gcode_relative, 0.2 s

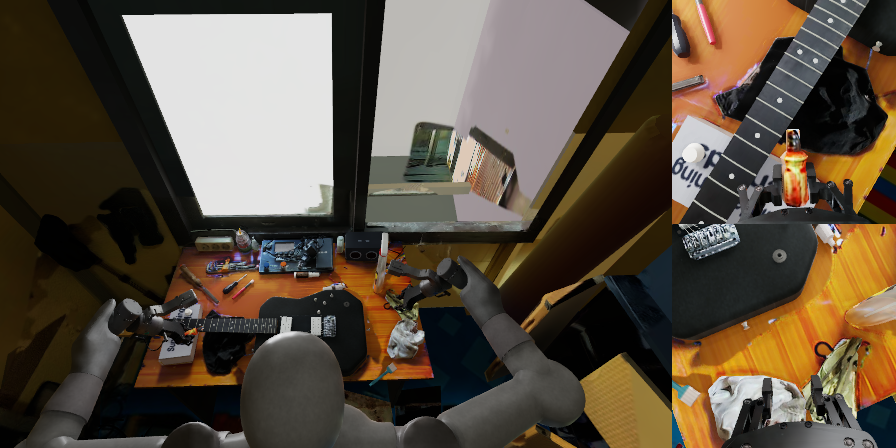R 469 -281 153, 17 47 -87, 94 -34 0, 36. L 395 426 116, 25 -35 -90, -83 -56 -1, 22. Camera -115 -46 1165, 69 -2 -73, -3 -100 0

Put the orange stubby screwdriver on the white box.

T1 G91 G1 X0.0 Y0.0 Z0.0 A0.0 B0.0 C0.0 S36.4
T2 G91 G1 X-11.9 Y29.7 Z-6.6 A0.1 B0.5 C3.3 S0.0
